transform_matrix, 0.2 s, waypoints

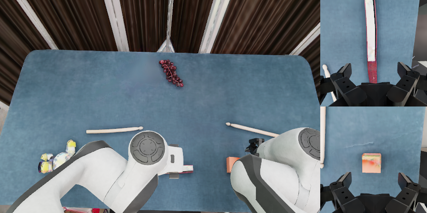R 341 -317 141, 0 0 -100, -100 1 0, 85. L 308 16 142, 0 0 -100, -100 -6 0, 85. Camera 228 -9 879, 38 2 -92, 7 -100 1
right matrix: -0.014 -1.000 0.001 0.341 -1.000 0.014 0.001 -0.317 -0.001 -0.001 -1.000 0.141; gripper: 0.085
left matrix: 0.055 -0.998 -0.002 0.308 -0.998 -0.055 0.004 0.016 -0.004 0.001 -1.000 0.142; gripper: 0.085

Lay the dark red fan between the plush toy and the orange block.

done
